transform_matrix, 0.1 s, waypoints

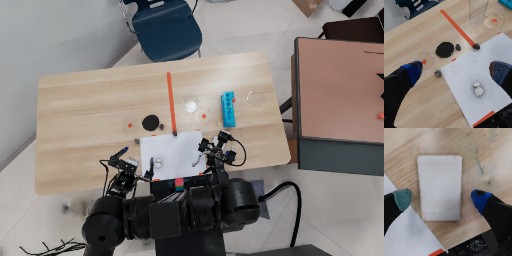R 194 -194 21, 31 -20 -93, -54 -84 0, 87. L 194 130 186, 81 -38 -45, -50 -85 -17, 95. Camera 68 -54 1015, 23 -4 -97, -14 -99 0
right matrix: 0.783 -0.541 0.308 0.194 -0.503 -0.841 -0.199 -0.194 0.367 0.001 -0.930 0.021; gripper: 0.087
left matrix: 0.320 -0.498 0.806 0.194 -0.367 -0.850 -0.379 0.130 0.874 -0.175 -0.454 0.186; gripper: 0.095

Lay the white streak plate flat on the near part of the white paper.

right matrix: 0.781 -0.535 0.322 0.195 -0.495 -0.845 -0.201 -0.194 0.379 -0.002 -0.925 0.018; gripper: 0.086
